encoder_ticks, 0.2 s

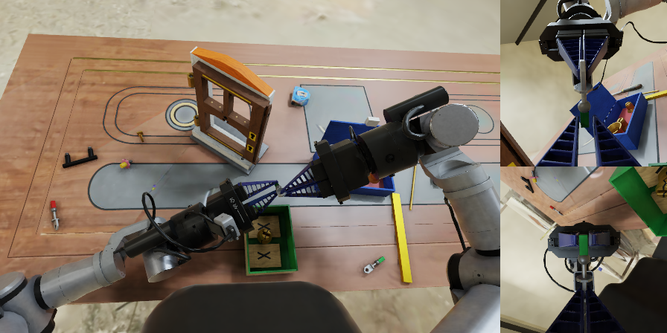R joints -49 -71 20 -92 -140 87 -17, 321 -129 233, -17 86 -48, -72 -44 -54, 4. L joints -34 41 -55 -114 47 -15 130, 348 -120 187, 34 -90 28, -72 -44 -54, 18. Camera 141 -7 723, 43 -10 -90, -5 -99 9
1491,1240,2277,1005,454,3042,1850,4,1665,2510,1417,749,2587,1880,3531,18

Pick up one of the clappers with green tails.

1491,1240,2277,1004,454,3042,1850,0,1663,2510,1417,751,2587,1880,3530,0
